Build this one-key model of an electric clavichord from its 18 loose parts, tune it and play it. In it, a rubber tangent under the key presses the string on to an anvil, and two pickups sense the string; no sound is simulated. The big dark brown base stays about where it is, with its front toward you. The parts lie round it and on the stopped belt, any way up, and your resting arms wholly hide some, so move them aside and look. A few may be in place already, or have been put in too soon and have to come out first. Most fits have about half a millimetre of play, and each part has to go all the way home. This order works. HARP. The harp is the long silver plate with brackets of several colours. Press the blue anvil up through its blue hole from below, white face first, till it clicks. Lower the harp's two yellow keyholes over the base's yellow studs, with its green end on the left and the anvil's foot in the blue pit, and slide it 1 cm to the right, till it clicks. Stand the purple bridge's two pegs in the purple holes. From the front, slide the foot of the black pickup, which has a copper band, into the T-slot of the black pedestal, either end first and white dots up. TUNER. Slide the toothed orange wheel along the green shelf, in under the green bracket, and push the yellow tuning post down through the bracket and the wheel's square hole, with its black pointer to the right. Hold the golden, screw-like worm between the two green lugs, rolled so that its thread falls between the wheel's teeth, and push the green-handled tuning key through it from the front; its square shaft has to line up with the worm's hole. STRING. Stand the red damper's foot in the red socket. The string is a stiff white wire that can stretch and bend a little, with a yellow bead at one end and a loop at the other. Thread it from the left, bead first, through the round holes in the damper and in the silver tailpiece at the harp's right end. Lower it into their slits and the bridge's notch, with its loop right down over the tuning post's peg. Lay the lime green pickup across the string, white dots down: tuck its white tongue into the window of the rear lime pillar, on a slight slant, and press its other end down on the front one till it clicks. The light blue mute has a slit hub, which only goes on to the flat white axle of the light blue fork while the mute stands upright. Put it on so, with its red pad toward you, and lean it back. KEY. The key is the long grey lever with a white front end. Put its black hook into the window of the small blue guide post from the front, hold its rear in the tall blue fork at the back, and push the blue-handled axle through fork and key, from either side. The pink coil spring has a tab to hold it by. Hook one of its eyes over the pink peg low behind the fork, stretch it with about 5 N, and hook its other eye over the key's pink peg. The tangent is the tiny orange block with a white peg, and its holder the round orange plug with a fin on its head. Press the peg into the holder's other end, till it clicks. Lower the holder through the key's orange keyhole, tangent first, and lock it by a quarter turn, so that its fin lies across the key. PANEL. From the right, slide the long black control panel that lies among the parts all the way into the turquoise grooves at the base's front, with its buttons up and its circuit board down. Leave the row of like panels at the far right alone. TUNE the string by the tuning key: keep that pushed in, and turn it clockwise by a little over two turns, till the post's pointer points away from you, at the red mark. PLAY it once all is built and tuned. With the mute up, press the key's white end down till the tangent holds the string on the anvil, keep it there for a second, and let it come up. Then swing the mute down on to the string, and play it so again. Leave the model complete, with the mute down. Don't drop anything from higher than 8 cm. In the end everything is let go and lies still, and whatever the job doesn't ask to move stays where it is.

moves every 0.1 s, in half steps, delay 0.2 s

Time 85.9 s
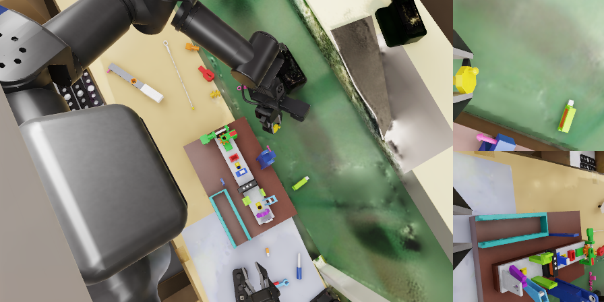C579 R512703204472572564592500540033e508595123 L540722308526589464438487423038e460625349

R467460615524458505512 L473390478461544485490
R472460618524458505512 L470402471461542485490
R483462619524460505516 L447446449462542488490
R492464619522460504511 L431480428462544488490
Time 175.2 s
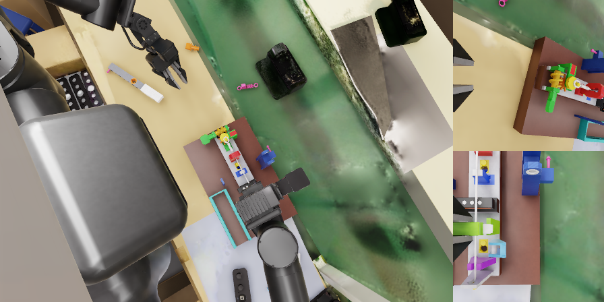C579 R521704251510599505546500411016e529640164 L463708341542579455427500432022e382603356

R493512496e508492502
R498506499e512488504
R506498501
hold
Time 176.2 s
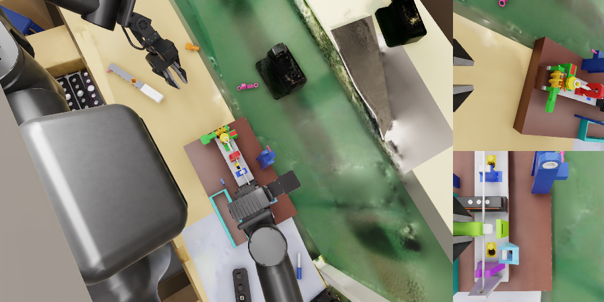C579 R517708250509599504545500411016e529640164 L463708341542579455427500432022e382603356

R505502503e521478508
R511500501
R510500503
R507502504
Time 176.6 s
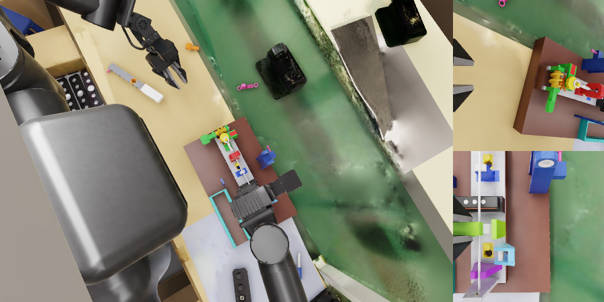C579 R518709250509599505545500411016e532638165 L463708341542579455427500432022e382603356

R507502504
R507502504e518480509
R507502504e521476511
R512500504
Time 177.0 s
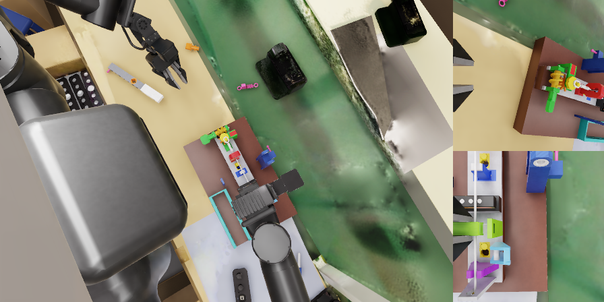C579 R519709251509600504545500411016e533637166 L463708341542579455427500432022e382603356

R510500503
R508502502
R504502502
Re509490504
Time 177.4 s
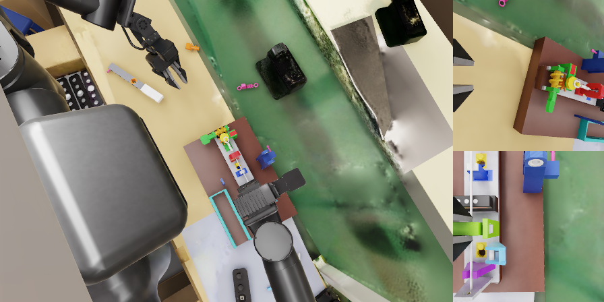C579 R520709251509599505545500411016e535635167 L463708341542579455427500432022e382603356

Re507490504
hold
hold
hold
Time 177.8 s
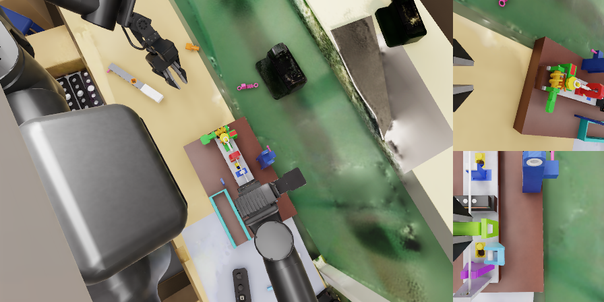C579 R521709252509599504545500411016e536634168 L463708341542579455427500432022e382603356

R500502500503500495490
R500502500504500491490
R498502499507500490490
R499502497507500490490
R499504497505502489490e502494496
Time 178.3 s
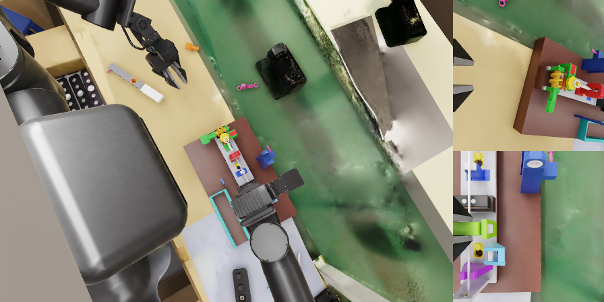C579 R521710252513599506546500411016e535634167 L463708341542579455427500432022e382603356

R498504499506502487490e504494500
R499502497504500491490
R499502497503500495490
R499502497
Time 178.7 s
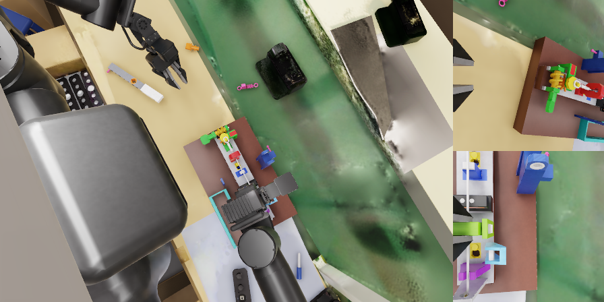C579 R520710252521597511545500411016e535634166 L463708341542579455427500432022e382603356

R499504497
R499504497
R498504495e509490504
R498504495499500502490e511488505
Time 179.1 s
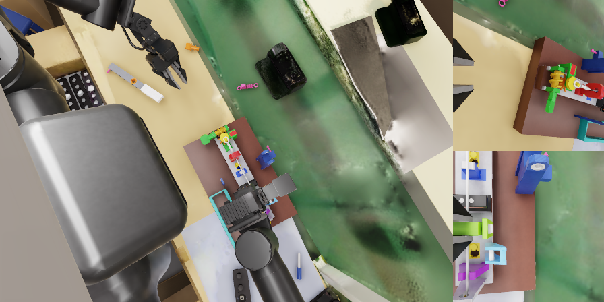C579 R520710251523597512545500411016e535634166 L463708341542579455427500432022e382603356

R498504495
R498506495
R498506495
R498506495
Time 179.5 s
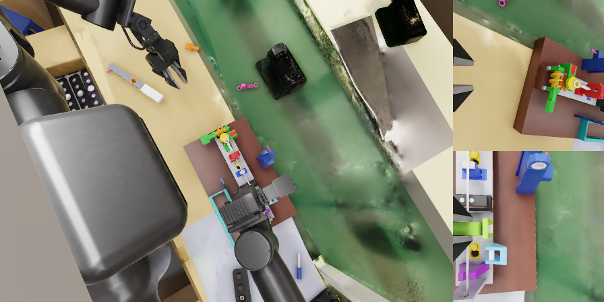C579 R520711251523597512545500411016e536633167 L463708341542579455427500432022e382603356

R498506495e506494505
R498506495e506494505
R499506493
R498506495
R498506495
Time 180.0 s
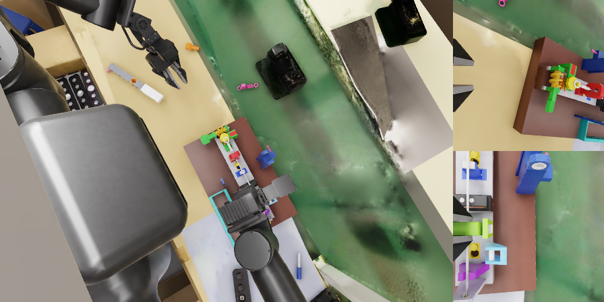C579 R520711251523597512545500411016e537632167 L463708341542579455427500432022e382603356

R498506495
R498506495
R498506495
R498506495
R499504497
R498500499
R499502497500500500514
R499502497500500500508
R499502497500500500506
hold
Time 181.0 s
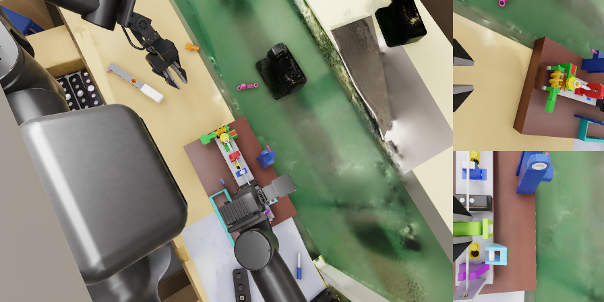C579 R520711251523597512545500411020e537632167 L463708341542579455427500432022e382603356

hold
hold
R498480499
R496460498
R496448500
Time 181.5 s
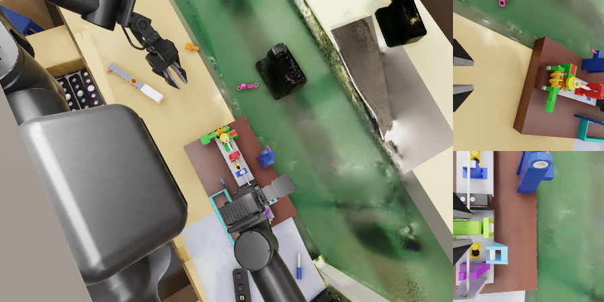C579 R520711251523597511545500411024e537632167 L463708341542579455427500432022e382603356

R496448500
R499468502e512480504
R501488503e509486504
hold
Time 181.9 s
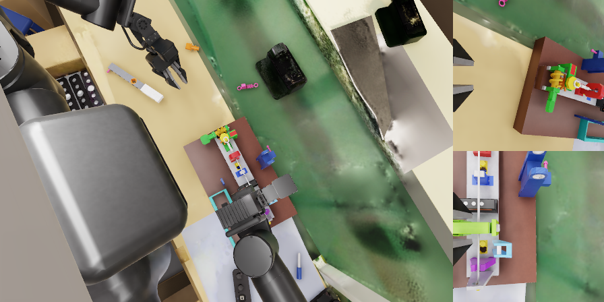C579 R519702250523597512545500411024e538629166 L463708341542579455427500432022e382603356

hold
hold
R490504484501500498500
R483508467503502495500
R470520438502502492500
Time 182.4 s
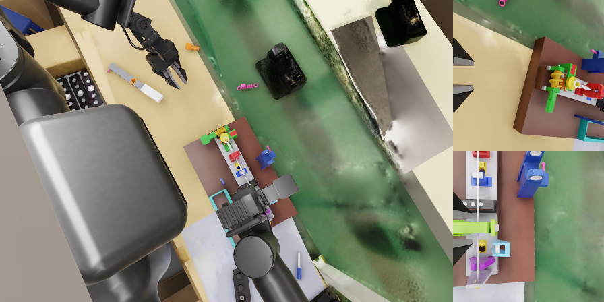C579 R519701250524596512545500411024e538628165 L463708341542579455427500432022e382603356

R460526420503504490500
R450532399503504490500
R443536387504504488500
R458544378502506487500
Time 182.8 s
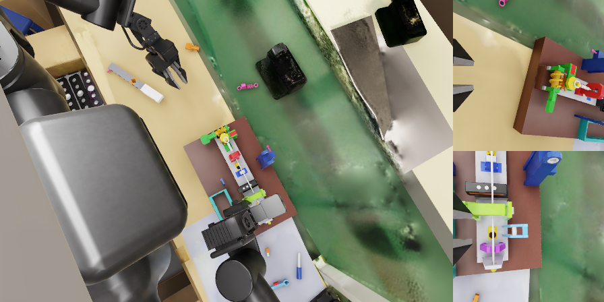C579 R515704239533593516544500410024e533629156 L463708341542579455427500432022e382603356

R471548374501506489500
R496552373502506487510
R508554372500506487510
R520554374501506485517
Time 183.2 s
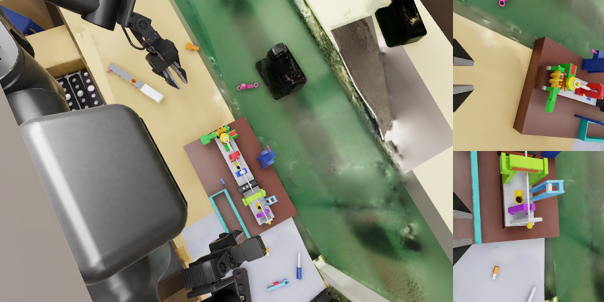C579 R510711218543588521541501409025e522626140 L463708341542579455427500432022e382603356

R525554378504506484512
R544552390502506483514
R557550403502506483509
R575540430504504484505e487504494
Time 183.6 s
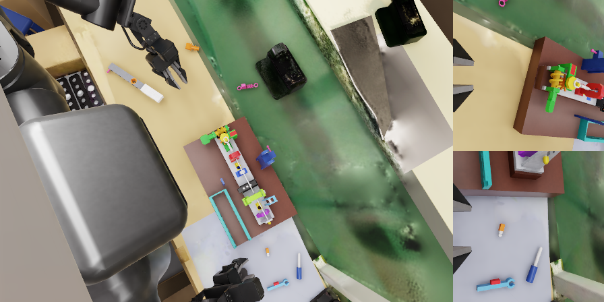C579 R516721195554581522537501407042e515620132 L463708341542579455427500432022e382603356

R580536448503504486500e490508497
R572526462502504487500
R555522469501502489500
R538514481502502492500
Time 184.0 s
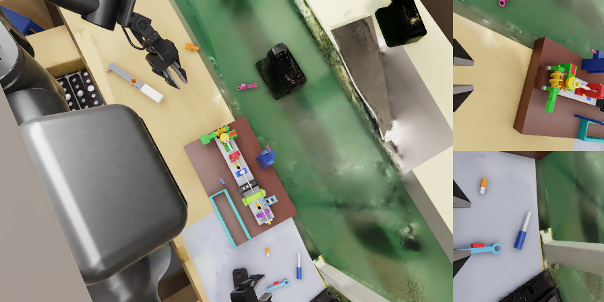C579 R530728183563574523534500406049e513621131 L463708341542579455427500432022e382603356

R524510487
R510506494
R504502497
hold
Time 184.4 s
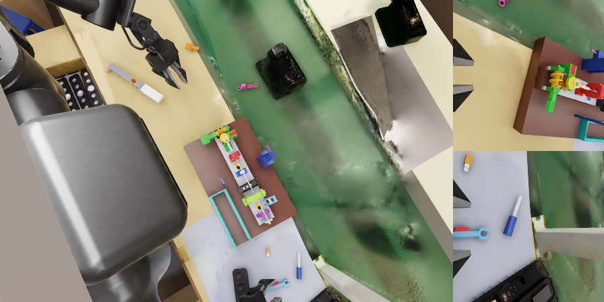C579 R537731179566571523533500405049e513623132 L463708341542579455427500432022e382603356

hold
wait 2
R510516498500500500485
R515530501500500500485
R516530504500498500489
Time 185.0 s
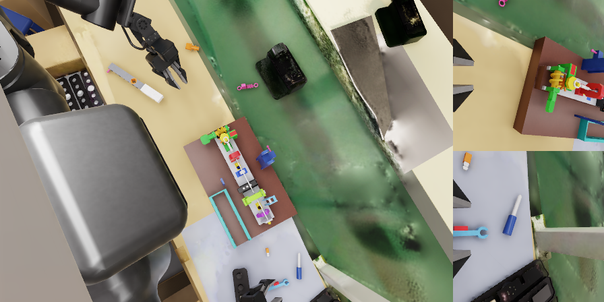C579 R538731179567571523533500405047e513623132 L463708341542579455427500432022e382603356

R508518502
R507514499498500499493
R506516501500500500493
R505516503500500500495
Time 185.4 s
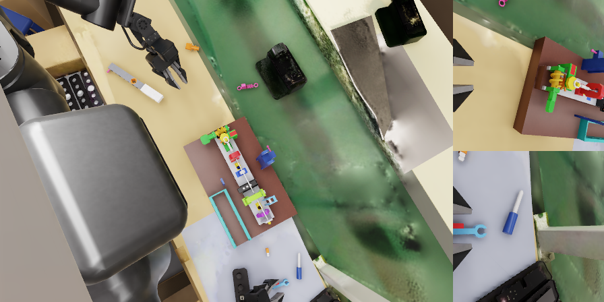C579 R540736179567571523533500406034e514626134 L463708341542579455427500432022e382603356

R504514500
R504514502
R504514502
R504510502
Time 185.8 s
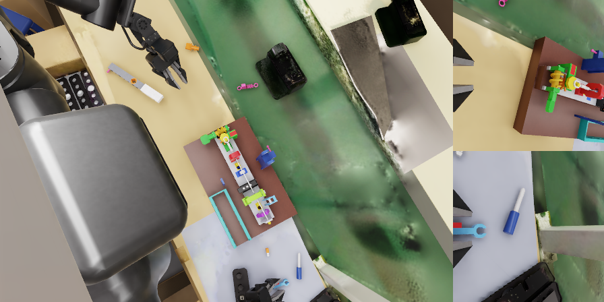C579 R541739180567571523533500406028e514629135 L463708341542579455427500432022e382603356

R502506501
R500504500500500500477
R500502500500500500477
R498502499500500500486
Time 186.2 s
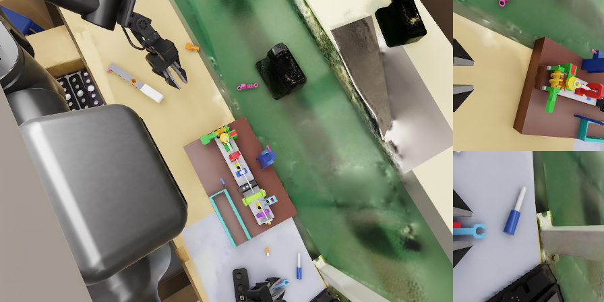C579 R542741180567571523533499406024e514630136 L463708341542579455427500432022e382603356

R498500499500500500493
R498500499500500500493
R498500499500500500493
R498500499
